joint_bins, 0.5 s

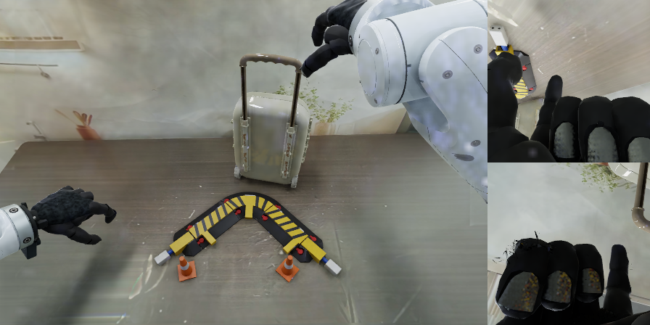R joints -32 -52 52 -119 -69 34 74, 533 -143 456, 36 47 -81, -91 36 -20, 63, tips -18 -121 205, -12 -197 199, 3 -134 103, 12 -132 88, 23 -131 82. L joints 45 -3 -7 -101 27 -13 14, 397 325 131, -14 -36 -92, 98 -16 -9, 37, tips -39 139 188, -33 178 183, -32 128 99, -19 132 92, -5 139 85. Camera 79 -11 700, 67 2 -74, 0 -100 -2

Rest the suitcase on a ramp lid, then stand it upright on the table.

done
